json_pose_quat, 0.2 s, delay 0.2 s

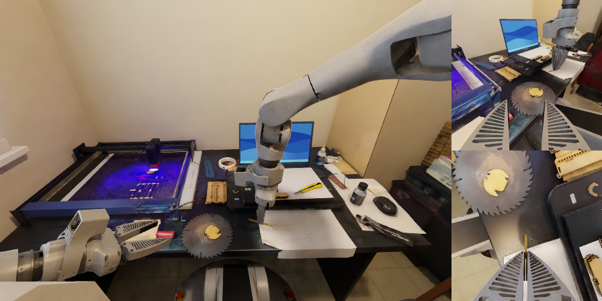R 192 -89 49, 0 0 -100, 94 -33 0, 3. L 98 220 119, 62 -63 -47, -71 -70 0, 68. Base. Camera -237 25 571, 87 1 -49, 0 -100 -2
{"right": {"position": [0.192, -0.089, 0.049], "rotation": [0.001, -0.817, -0.577, -0.001], "gripper": 0.003}, "left": {"position": [0.098, 0.220, 0.119], "rotation": [0.200, 0.792, -0.331, 0.473], "gripper": 0.068}, "base": [0.000, 0.000, 0.000]}

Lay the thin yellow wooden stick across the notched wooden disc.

{"right": {"position": [0.191, -0.045, 0.048], "rotation": [-0.002, -0.804, -0.595, 0.000], "gripper": 0.000}, "left": {"gripper": 0.069}}
